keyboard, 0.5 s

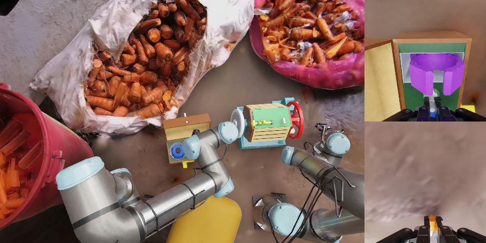R 717 1235 252, 36 87 34, -68 0 73, 11. L 51 1152 160, -38 92 -6, 16 1 -99, 11. Camera 1256, 1 97 24, 100 -1 0

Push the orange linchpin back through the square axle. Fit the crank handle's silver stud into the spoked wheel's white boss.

R> a42 r78 w12 k6 e8 j24 x11 L> d2 r98 w3 l1 x10
